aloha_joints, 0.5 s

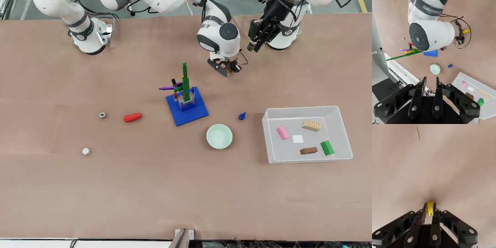R joints 74 60 -3 -66 20 131 106, 186 246 17, -18 18 -97, -70 -72 0, 17. L joints -59 -51 21 -160 25 143 102, 342 269 369, 40 -37 -84, -30 81 -50, 28. Camera 871 50 1022, -35 -4 -94, 0 100 -4
[-1.023, -0.896, 0.373, -2.797, 0.431, 2.497, 1.783, 0.33, 1.295, 1.041, -0.047, -1.144, 0.342, 2.289, 1.855, 0.20]

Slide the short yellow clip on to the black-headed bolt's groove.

[-1.023, -0.895, 0.373, -2.797, 0.431, 2.497, 1.783, 0.33, 1.235, 0.763, 0.022, -1.429, 0.393, 2.353, 1.777, 0.00]
